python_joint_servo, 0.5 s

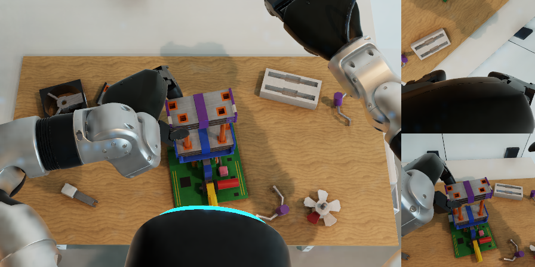R joints -76 -59 75 12 -14 1 -11, 424 -87 252, 39 25 -89, 46 78 42, 55, tips -32 50 137, -33 114 128, -56 40 57. L joints -77 54 -70 -24 -103 67 78, 304 63 187, 14 -48 -87, 97 24 3, 42, tips 4 58 133, 6 109 136, 43 42 57. Camera 0 0 859, 38 4 -92, 9 -100 -1
right.servo_j([-1.329, -1.028, 1.306, 0.206, -0.253, 0.025, -0.196])
right.gripper.move(0.055)
right.move_thumb(-0.032, 0.050, 0.137)
right.move_index(-0.033, 0.114, 0.128)
right.move_middle(-0.056, 0.040, 0.057)
left.servo_j([-1.346, 0.939, -1.227, -0.414, -1.790, 1.167, 1.361])
left.gripper.move(0.042)
left.move_thumb(0.004, 0.058, 0.133)
left.move_index(0.006, 0.109, 0.136)
left.move_middle(0.043, 0.042, 0.057)

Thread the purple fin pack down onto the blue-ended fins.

right.gripper.move(0.061)
left.servo_j([-1.330, 0.924, -1.235, -0.419, -1.760, 1.163, 1.365])
left.gripper.move(0.000)
